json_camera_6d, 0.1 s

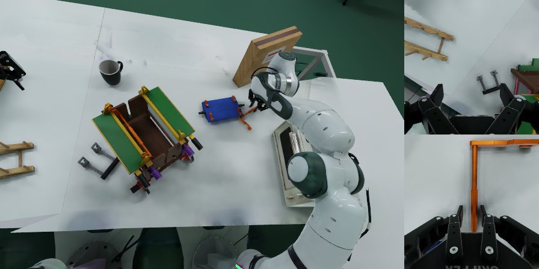R 275 -142 1091, -16 48 86, 59 75 -31, 33. L -506 -99 520, -19 42 89, 75 -52 41, 85. Camera 868, 19 -42 -89
{"right": {"position": [0.275, -0.142, 1.091], "rotation": [0.791, -0.460, 0.403, 0.590, 0.746, -0.308], "gripper": 0.033}, "left": {"position": [-0.506, -0.099, 0.520], "rotation": [-0.634, -0.742, 0.217, 0.750, -0.522, 0.407], "gripper": 0.085}}

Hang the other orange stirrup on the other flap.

{"right": {"position": [0.276, -0.138, 1.091], "rotation": [0.791, -0.462, 0.400, 0.593, 0.740, -0.318], "gripper": 0.034}, "left": {"position": [-0.506, -0.099, 0.520], "rotation": [-0.633, -0.743, 0.217, 0.751, -0.522, 0.405], "gripper": 0.085}}
